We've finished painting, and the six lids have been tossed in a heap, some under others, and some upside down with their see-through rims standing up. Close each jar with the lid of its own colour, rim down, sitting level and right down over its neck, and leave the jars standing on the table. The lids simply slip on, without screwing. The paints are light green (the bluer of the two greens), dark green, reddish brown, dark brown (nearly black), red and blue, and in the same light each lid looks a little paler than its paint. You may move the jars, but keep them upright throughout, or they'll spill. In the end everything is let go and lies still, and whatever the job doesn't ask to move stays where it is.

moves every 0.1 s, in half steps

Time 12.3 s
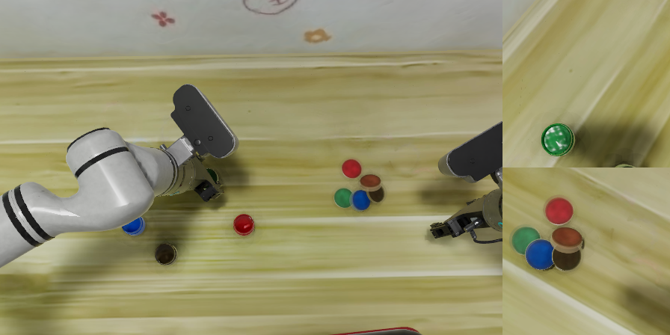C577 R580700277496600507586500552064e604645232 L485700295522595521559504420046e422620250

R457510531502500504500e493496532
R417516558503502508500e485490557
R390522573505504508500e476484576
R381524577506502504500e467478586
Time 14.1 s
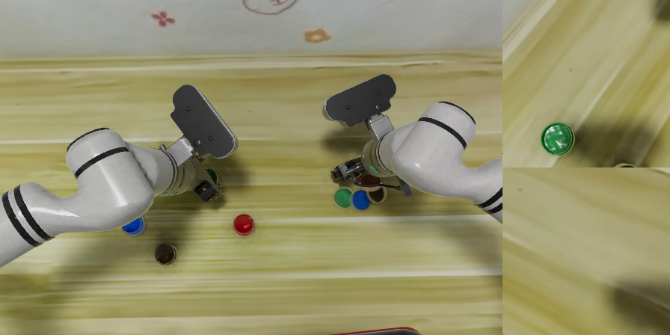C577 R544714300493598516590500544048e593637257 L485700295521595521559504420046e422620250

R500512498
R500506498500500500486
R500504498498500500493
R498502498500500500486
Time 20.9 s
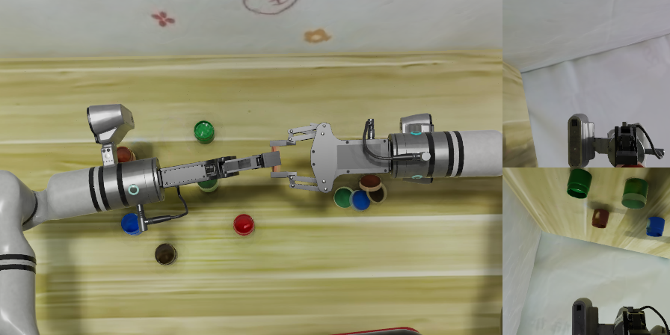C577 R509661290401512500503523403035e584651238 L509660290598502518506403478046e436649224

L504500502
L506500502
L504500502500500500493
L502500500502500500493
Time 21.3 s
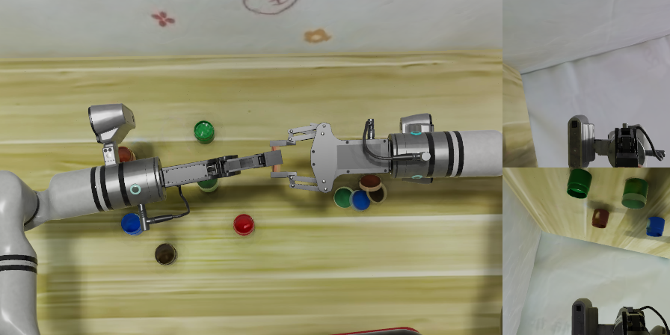C577 R509661290401512500503523403035e584651238 L510660291598502519507403477042e436649224

L502500500500500500486
L502500500500500500486
L502500500500500500486
L502500500500500500489
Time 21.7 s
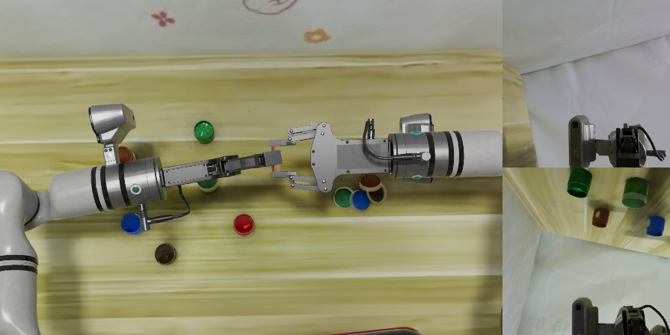C577 R509661290401512500503523403035e584651238 L510660291598502519507403477035e436649224

L502500500500500500493e490498499
L502500500500500500493e490498499
L500500500500500502493
hold
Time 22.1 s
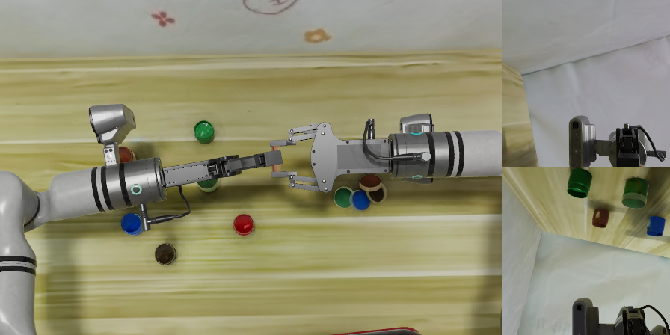C577 R509661290401512500503523403035e584651238 L510660291598503519507403478035e435648224

hold
hold
hold
R500500500500500498514
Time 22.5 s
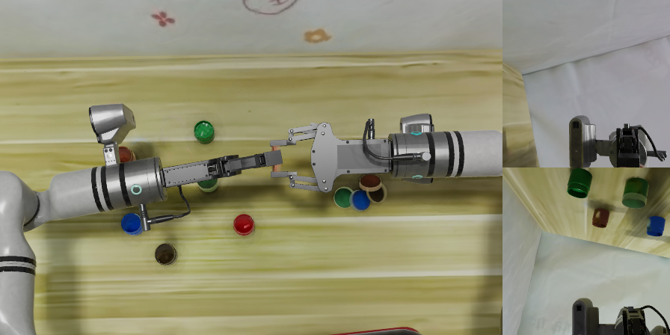C577 R509661290401512500503523403035e584651238 L510660291598503519507403478035e435648224

R500500500500500498512
R500500500500500500508
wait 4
R504498500 L496498500
R508500501 L492498499
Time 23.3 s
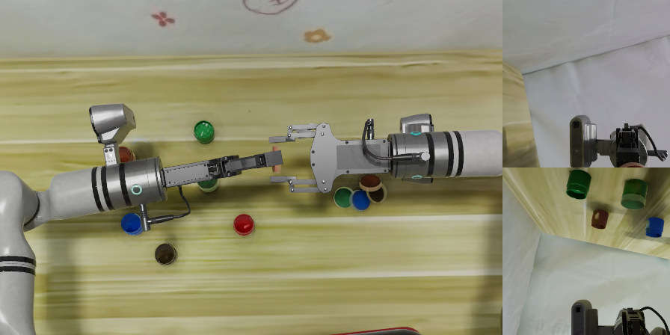C577 R509662290401512500503522403045e584651238 L510660291598503519507403478035e435648224

R510500501 L490500499
R512500501 L490500499
R512500501e526494498 L490500499
R512500501e530492498 L490500501
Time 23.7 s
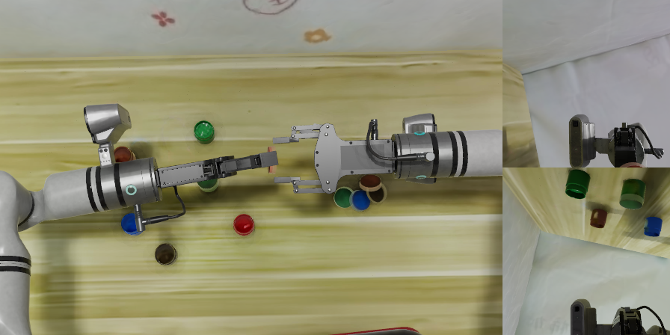C577 R510661290401512499503522403045e587650238 L508660290598503519507403477035e434648224

R514502503 L490500501e484492503
R512500503 L490500499e482492501
R510500501 L490502501
R506500498 L492502503
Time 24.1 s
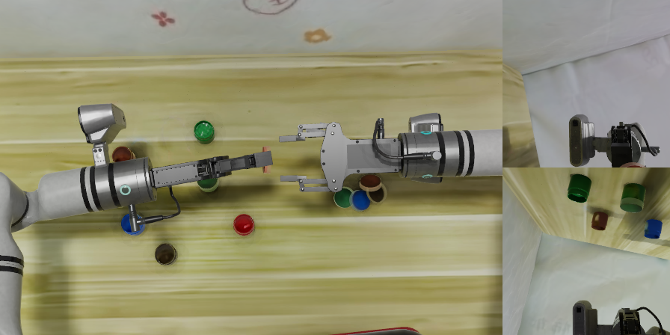C577 R512662290401512500503522403045e589650238 L507660290598503519507403477035e431647224

L496502502
hold
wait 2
R502502498502498498500e502500500
R505512490511494493500e504498500
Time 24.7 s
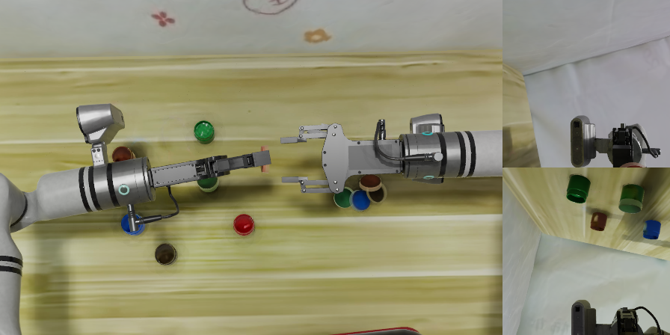C577 R512662290401513499504524403045e589650238 L506660290598503519507403478035e431647224

R508526479521490486500e506500498
R513540469532484478500e506500495
R523554464540480473500e510498495
R533562461547474468500e513498493
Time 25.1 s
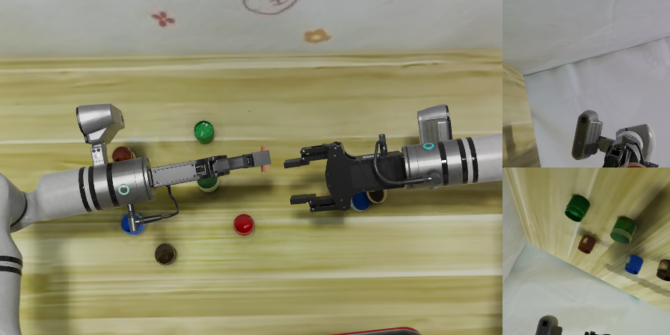C577 R516671283405530492522547414045e591649237 L506660290598503519507403478035e431647224

R543570459551470464500e513498493
R555574462553464460500e515498491
R571576466556460456500e517496491
R584574473556458456500e517498489
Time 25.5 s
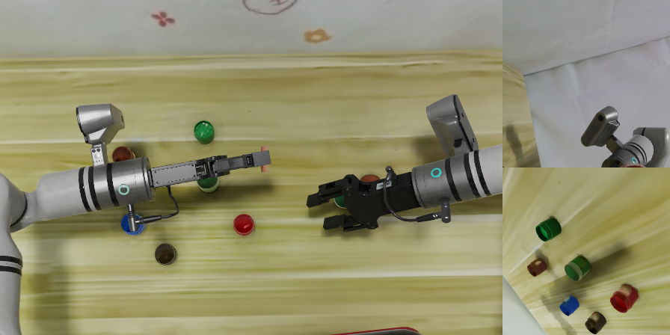C577 R528686275422561487558565451045e594649236 L506660290598503519507403478035e431647224

R596570478552456456500e517498487
R603560486550452454500e517496489
R609548493546452454500e517496491
R612536499542452455500e517496489
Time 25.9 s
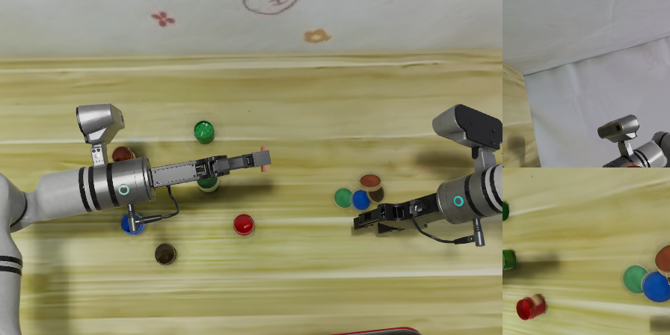C577 R550698273450586491587550501045e597648233 L506660290598503519507403478035e431647224

R612526501536454457500e517496489
R606514505531458458500e515496489
R598504506525464460500e513496491
R586496507521468464500e513496493
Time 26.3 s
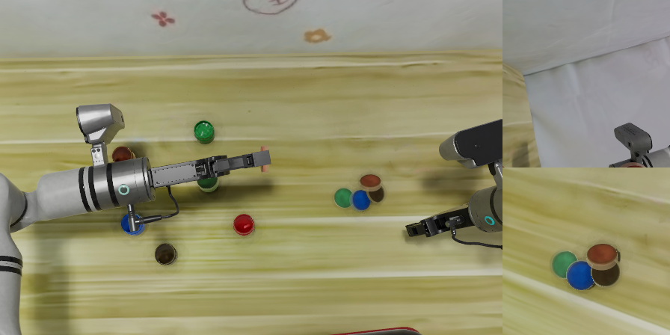C577 R571700274479598501591519537045e600647231 L506660290598503519507403478035e431647224

R574492508517472469500e511496493
R560490505512478477500e508498495
R544490504507484483500e506498495
R526494502505492488500e504498496
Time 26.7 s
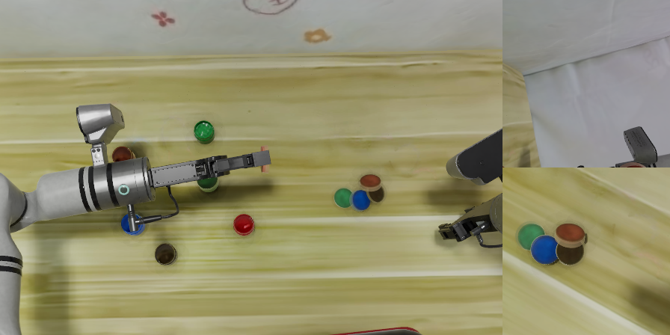C577 R581698275494600507586502551045e601647230 L506660290598503519507403478035e431647224

R510498501e502500498
hold
hold
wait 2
L507512493505504506490e498498504
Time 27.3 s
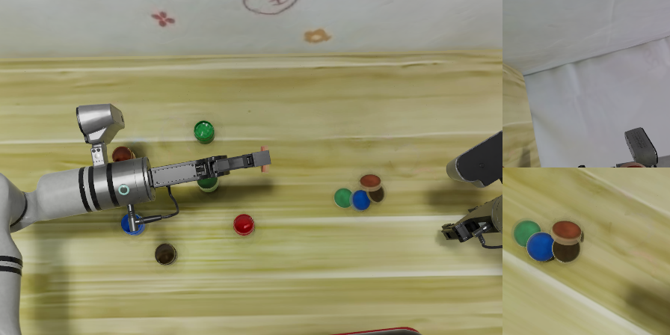C577 R582698275496600507585500552045e601647230 L506660290598504518508403477035e431646224

L518544477522516530490e487490511
L523586460544532556490e474478520
L512614451564546573490e466468527
L486630453578556581490e460462529
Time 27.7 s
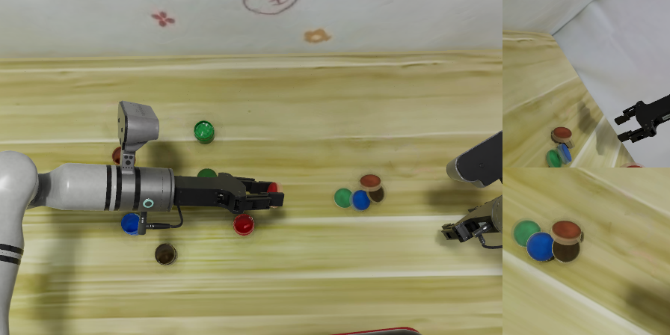C577 R582698275496600507585500552045e601647230 L510680281591541501533428438035e426642228

L461624463586566577490e457456531
L444604477585570569490e461454531
L443576491574568554490e468456527
L454548498557556539490e476464520
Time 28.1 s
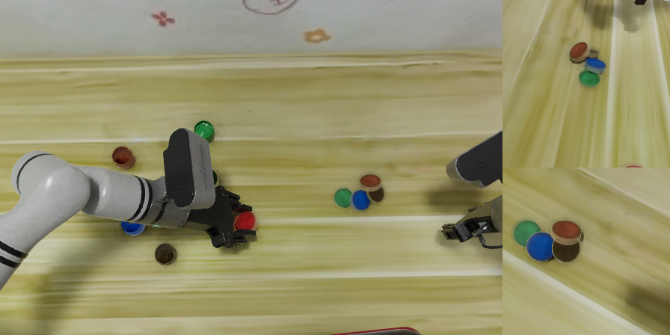C577 R582698275496600507585500552045e601647230 L500700275562578497510488401035e419634233

L472524502534534523490e485476511
L490506505515512509490e494490505
L498500504
hold
